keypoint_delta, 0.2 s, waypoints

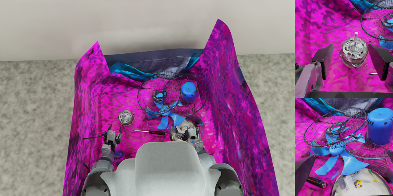R 210 1343 282, -22 58 78, 96 -1 28, 101. L -180 1333 264, 11 55 83, 99 2 -15, 51. Camera 1583, 0 95 31, 100 0 0

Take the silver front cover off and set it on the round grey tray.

R462512519481509467466505504 L496514486488501500510502496
